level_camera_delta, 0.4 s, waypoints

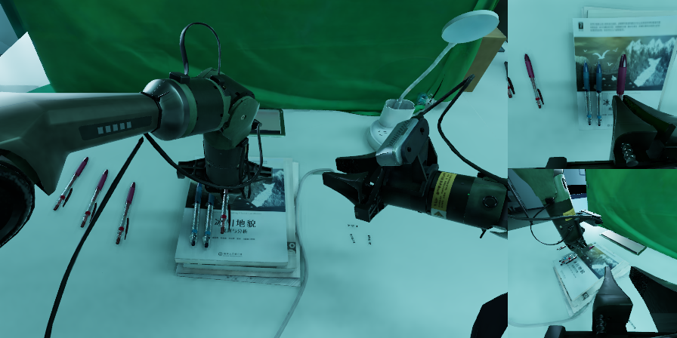R 144 348 325, -72 38 58, 63 2 77, 35. L -30 432 340, -3 99 16, 100 3 -2, 8. Camera 518, 3 73 68, 100 -4 0

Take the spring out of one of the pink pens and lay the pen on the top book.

R503500503500502498501 L501514500499498499492
